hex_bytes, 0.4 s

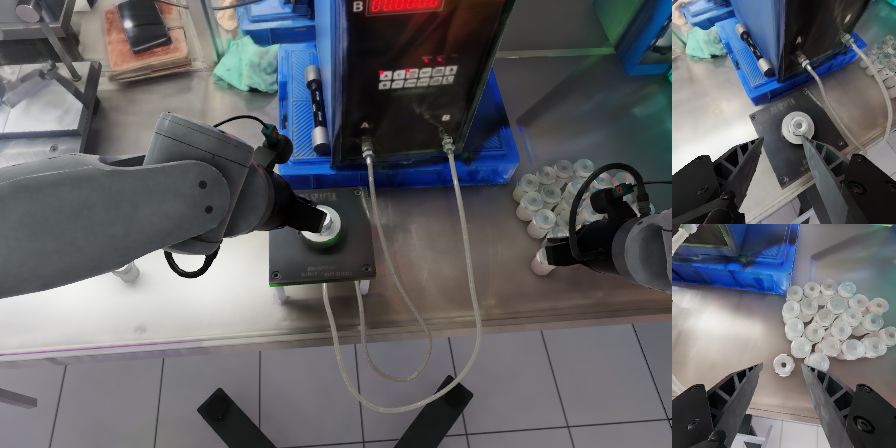R 327 623 316, -9 87 48, 98 0 19, 44. L -62 542 324, 21 87 45, 91 -1 -41, 45. Camera 715, 0 87 49, 100 0 0

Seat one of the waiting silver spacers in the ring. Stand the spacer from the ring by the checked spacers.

8007F581280080080076F84286683680080080078F
